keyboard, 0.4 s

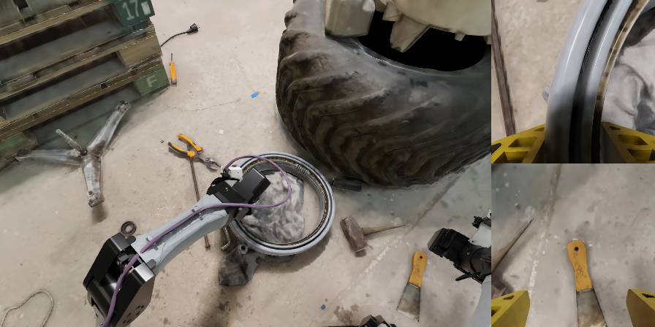R 483 651 127, 27 91 32, 79 -2 -61, 69. L -52 752 300, -13 89 45, 99 11 9, 31. Camera 839, -1 87 50, 100 1 0

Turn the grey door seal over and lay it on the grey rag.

R> a14 r34 w20 i14 e2 l3 z5 L> r23 s8 k4 e2 l5 x16
